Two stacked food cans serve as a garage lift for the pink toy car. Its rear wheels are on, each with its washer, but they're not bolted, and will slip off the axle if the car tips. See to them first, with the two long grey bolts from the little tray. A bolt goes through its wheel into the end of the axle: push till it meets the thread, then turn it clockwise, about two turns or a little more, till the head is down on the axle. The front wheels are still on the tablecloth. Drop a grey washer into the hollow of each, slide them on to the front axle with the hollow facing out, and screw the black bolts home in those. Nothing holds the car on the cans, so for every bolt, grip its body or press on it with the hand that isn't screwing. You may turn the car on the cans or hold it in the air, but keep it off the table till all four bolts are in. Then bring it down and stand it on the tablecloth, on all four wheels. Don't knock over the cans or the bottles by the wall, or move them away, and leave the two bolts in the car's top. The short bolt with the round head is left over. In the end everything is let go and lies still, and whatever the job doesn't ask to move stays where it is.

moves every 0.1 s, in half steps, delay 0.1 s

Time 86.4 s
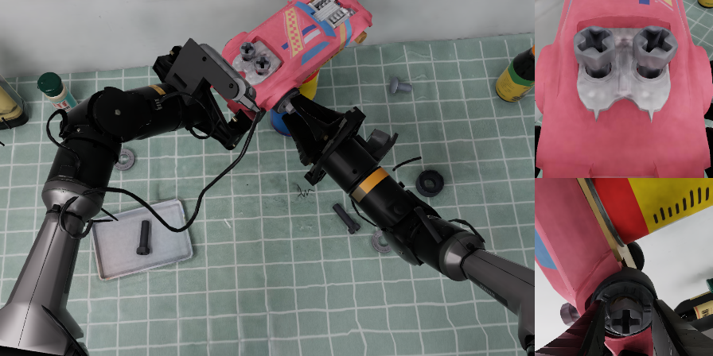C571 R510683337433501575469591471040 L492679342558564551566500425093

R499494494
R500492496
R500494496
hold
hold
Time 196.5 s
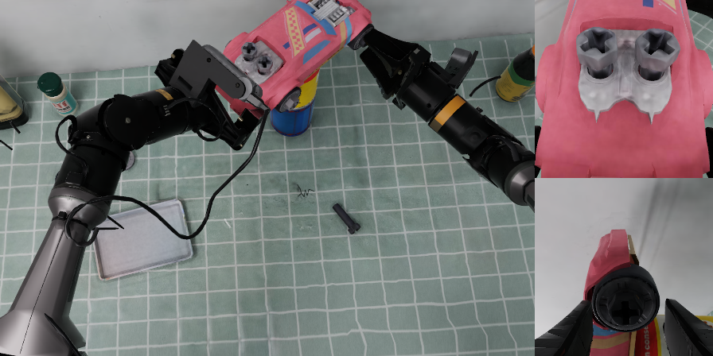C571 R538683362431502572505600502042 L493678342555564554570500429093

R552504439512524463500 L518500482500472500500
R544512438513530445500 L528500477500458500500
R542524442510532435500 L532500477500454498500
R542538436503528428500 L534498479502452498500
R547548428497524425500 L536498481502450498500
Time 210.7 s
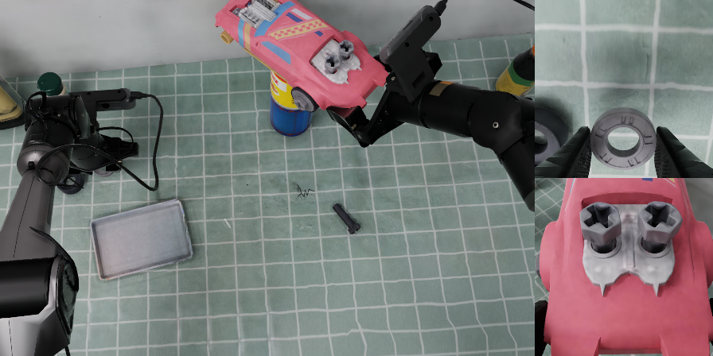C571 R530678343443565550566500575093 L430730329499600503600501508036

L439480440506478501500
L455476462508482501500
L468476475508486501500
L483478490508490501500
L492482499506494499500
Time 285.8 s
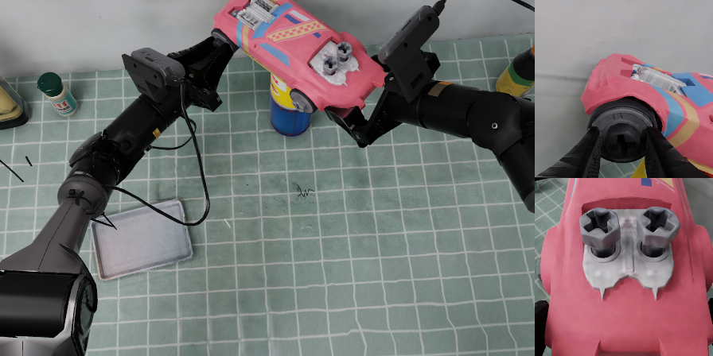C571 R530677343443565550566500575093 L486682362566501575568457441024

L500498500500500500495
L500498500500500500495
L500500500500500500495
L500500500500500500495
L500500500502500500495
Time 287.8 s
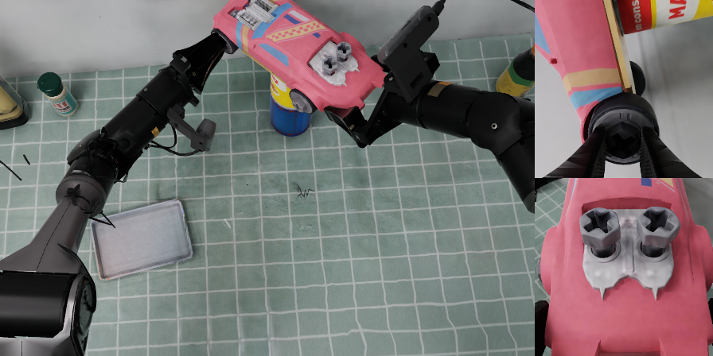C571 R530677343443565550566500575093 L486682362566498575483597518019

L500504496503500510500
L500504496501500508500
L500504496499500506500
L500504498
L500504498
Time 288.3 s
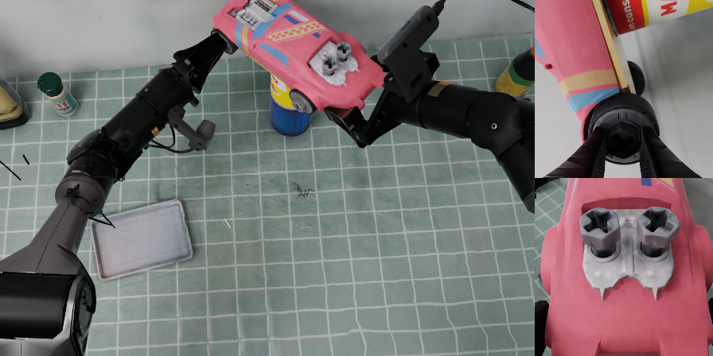C571 R530677343443565550566500575093 L486681362566499575478595520019

L502504498
L502504498
L502504498
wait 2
L502504498531498535500
L502502498562498570500
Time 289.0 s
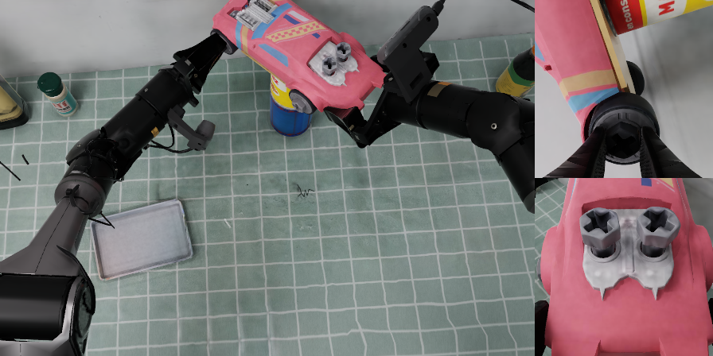C571 R529677342443565550566500575093 L486681362566500575474594523019

L502502500587498599500
L502502500596498609500
L500504502569498579508
L500502502538498544500
L500502502513498513521
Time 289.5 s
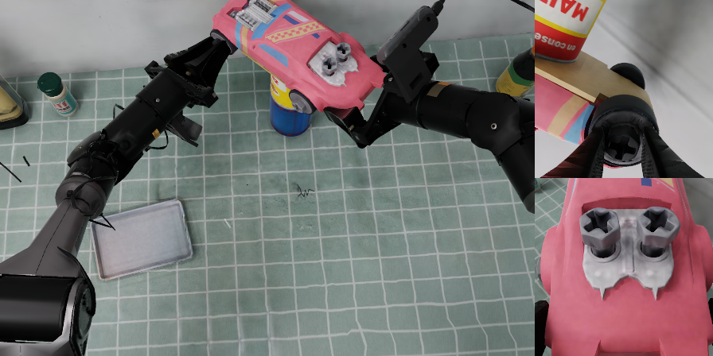C571 R529677342443565550566500575093 L486682361567500574434547559021

L500500502504498502521
L500498504502498500512
L500494504
L498494504
L498494504
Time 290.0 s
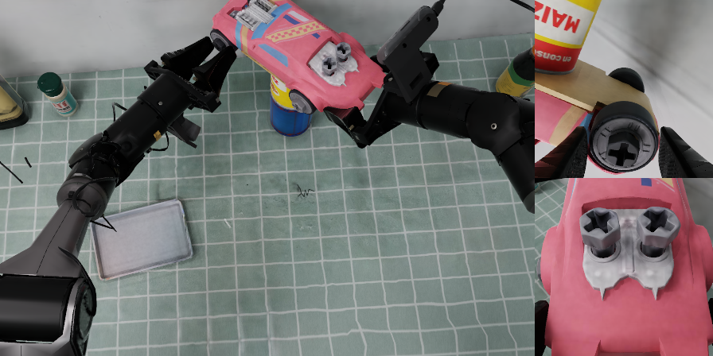C571 R529677342443565550566500575093 L486683361567501575432542560041

L498494504
L500496502
hold
hold
R500500500500500500514 L484498482
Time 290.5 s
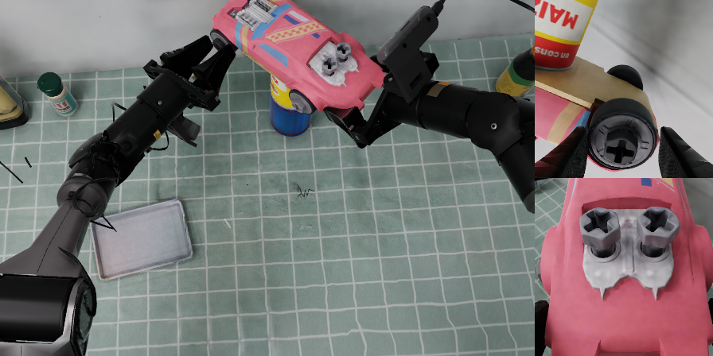C571 R529677342443565550566500575093 L486682361566501575432543559041

R500500500500500500508 L465498465498502502500
R500500500500500500506 L453492449485492487500
L443486444473482471500
R493502505 L454484452462476454500
R489506509 L463486466457470446500
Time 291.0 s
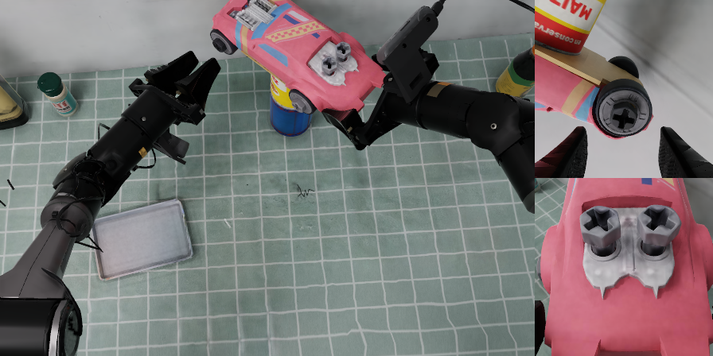C571 R529678342443565550566500575099 L479680353561502579433556550041

R487508515 L464494475455468444500
R484504519 L466502475455466442500
R488494517 L469508469455468442500
R493486515506502501500 L469512465455468440500
R497484512506502501500 L466516461457468440500
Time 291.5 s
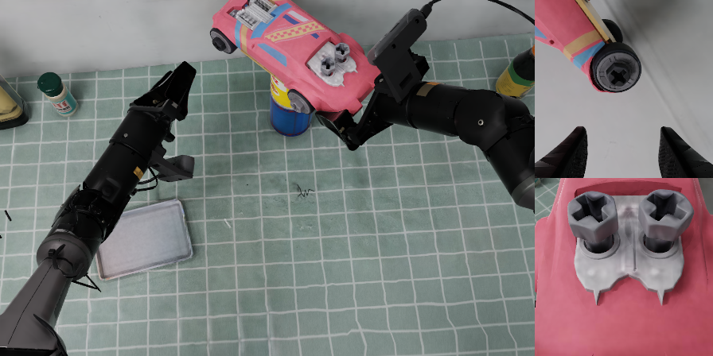C571 R527682343443567548566502575099 L472679348542507590454588514041

R499484512508500501500 L462520458457466440500
R501484510508500501471 L456524456459464440500
R499484510508500499471 L452526453459464440500
R499486510506500501473 L445528449462462438500
R499486510506502501474 L439530446464460438500
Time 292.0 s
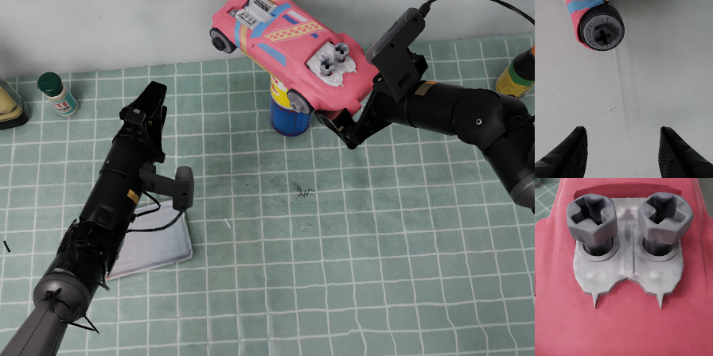C571 R527681344443567548566502575098 L464681340525517595488598485041

R501486506506502501474 L437530444465458441500
R501488506 L435532442465458441500
R501488506 L434532438467456441500
R502488504 L434534434468454439500
R500474504 L434536430470454439500
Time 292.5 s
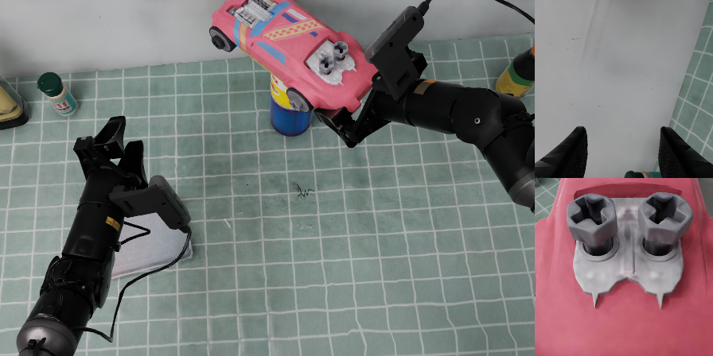C571 R527681344443567549566501575098 L453686329508532594533588467041

R498458504502500502490 L434538428472452439500
R496440502 L439538424471452441500
R496432498 L441538420473450441500
R499432494 L448536417476450439500
R501434492 L454538413476450439500
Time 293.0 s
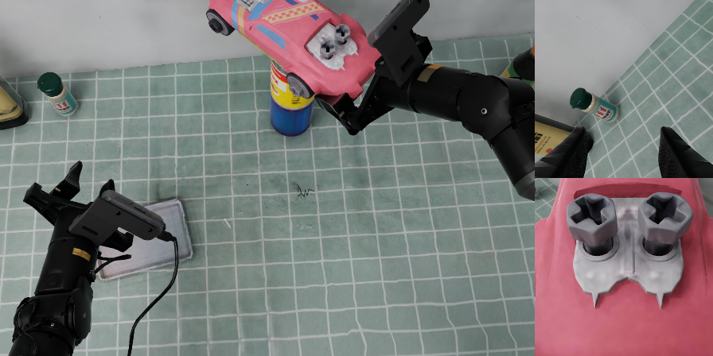C571 R527671346443565550565498576098 L440691313494550586578557473041

R503444490 L462536412478450440500
R505456490 L466536410477450442500
R505474492 L474534417481452446500
R504488496 L477534422482454452500
R504496498 L484530432486462460500
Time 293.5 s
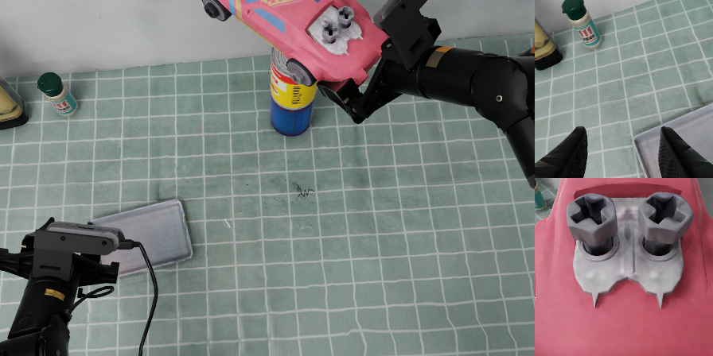C571 R526663345443565549565499576098 L434696298490563577597522494041

R504496498 L489526443487468465500
R504496500 L492520457490476475500
R504496500 L495518465492482479500
R504496500 L496514478495488487500
R502496500 L497512486497492494500
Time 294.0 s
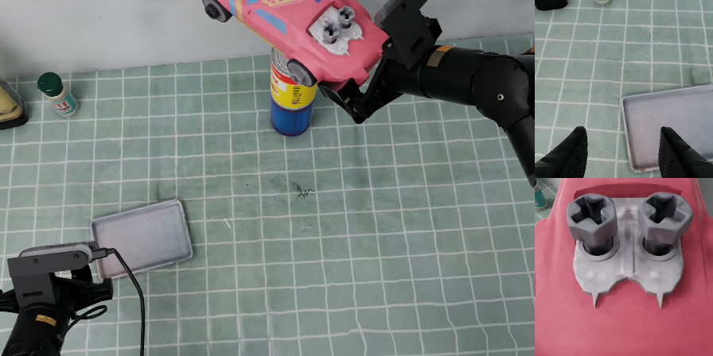C571 R527663345443566549565500576098 L433698289490570571599503511041

L497510492
L495510493
L495508493
L497508494
L497506494
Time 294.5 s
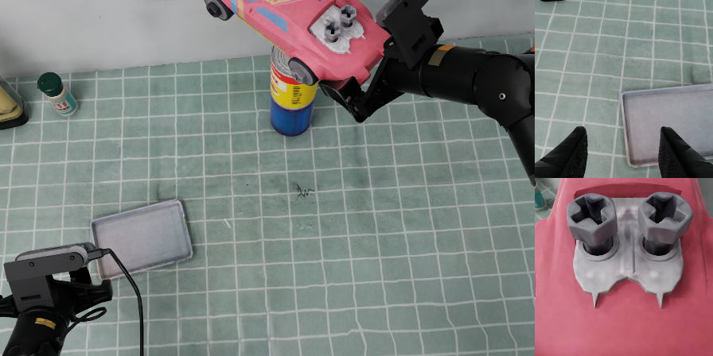C571 R527663345443566549565500576097 L433699288490570571599500514041

L498504496
hold
hold
hold
hold
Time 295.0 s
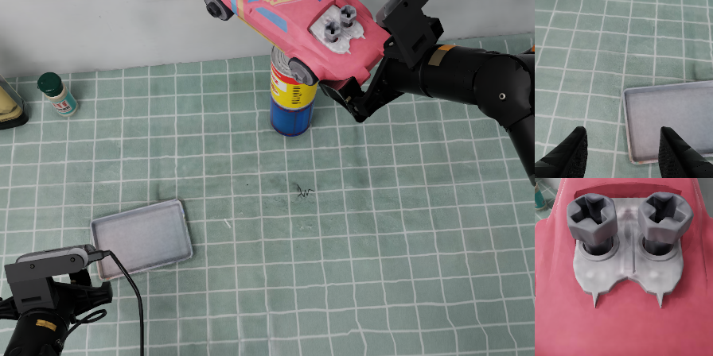C571 R527663345443566549565500576097 L432700288489571570599501514041

hold
R473520489
R444538479498500502490
R423562467498498502490
R412576458
R416582452500498500490
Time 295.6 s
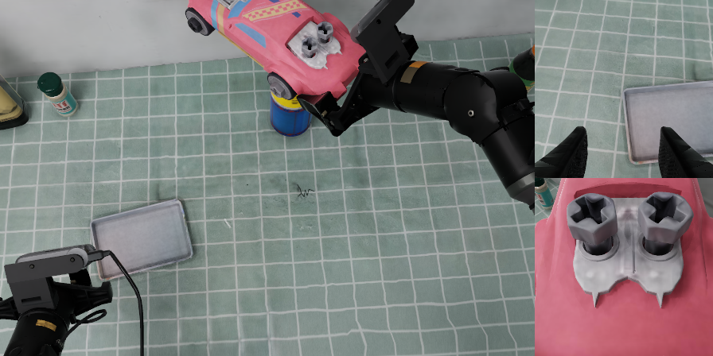C571 R517671340442567547564503576097 L432700288489571570599501514041

R422580453
R430580449502500500490
R435580448
R442604436500498496490
R450618431501498494490
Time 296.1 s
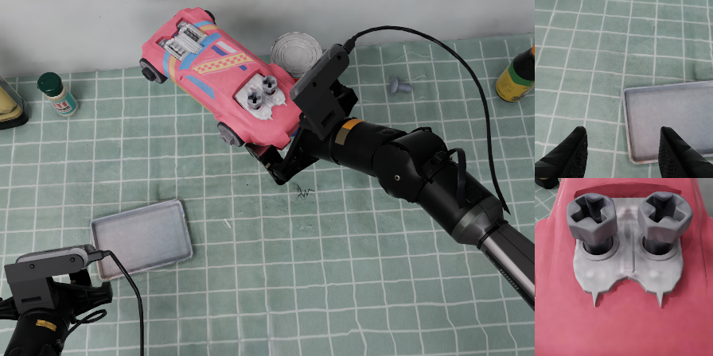C571 R503684330440565547564503577098 L432700288489571570599501514041

R469618445507502495490
R482614458510506499490
R508614479512510501490
R527614494512512503490
R530608501510510503490
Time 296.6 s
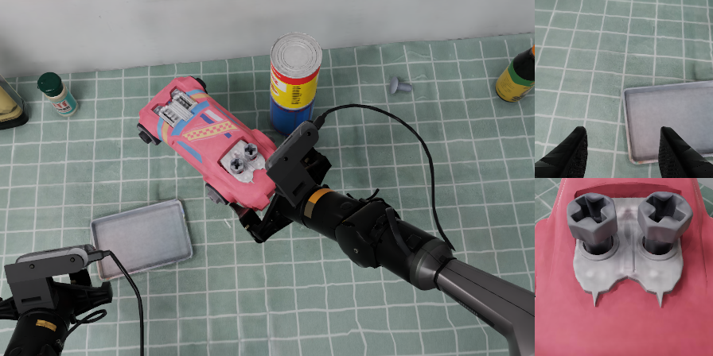C571 R499709319444567549566501575097 L433700288489571570599501514041

R520600498508506505490
R510580497508500505490
R504562496508496503490
R500544498506496503490
R498532500506496501490
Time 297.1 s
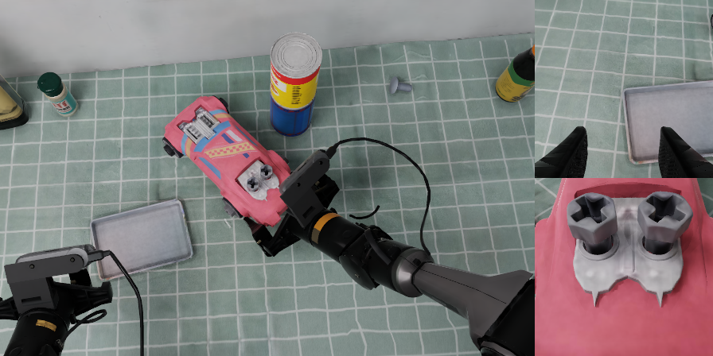C571 R502727318445565553570501571097 L433700288489571570599501514041

R500524498506496501490
R502522498506496501490
R502520496
R502520496
R503518494
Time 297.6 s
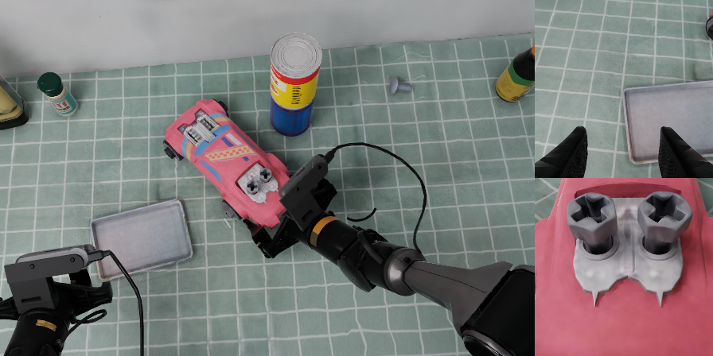C571 R502731318445564553570501571097 L432700288489571570599501514041

R503516494
R503512494
R503508494
R503506494
R503506494
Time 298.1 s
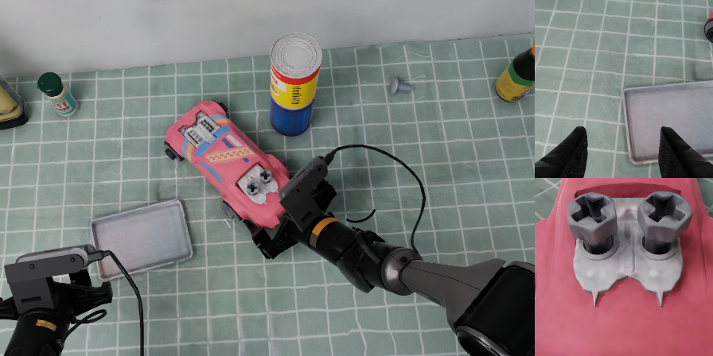C571 R502733318445564554570500571097 L432700288489571570599501514041

R503506494
R502504496
hold
hold
hold
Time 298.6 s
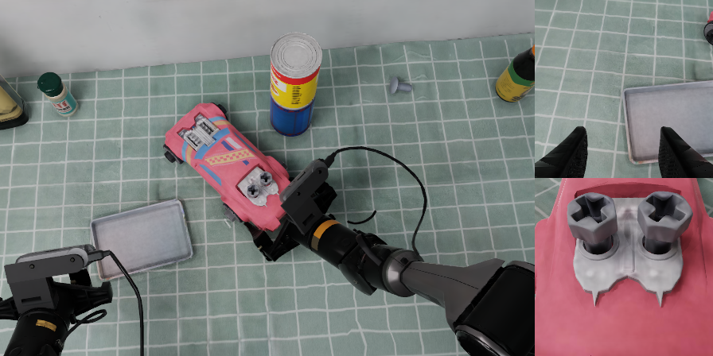C571 R502733318444563554569500572097 L432700288489571570599501514041

hold
R500502500498500498514
hold
hold
R502506496
R504508496
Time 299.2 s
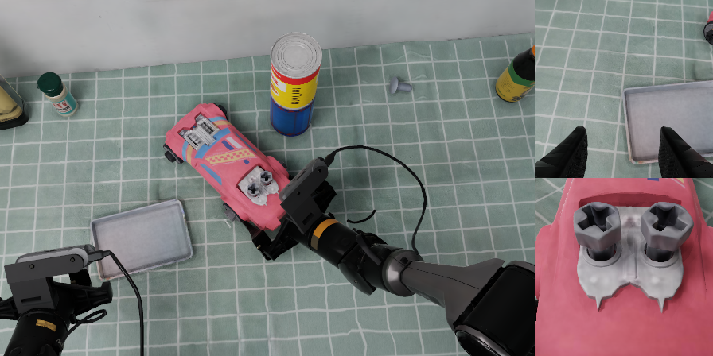C571 R502732318443562554569500572099 L432700288489571570599501514041

R504508496
R511498489
R520488482
R527482474
R535484467
R546476456
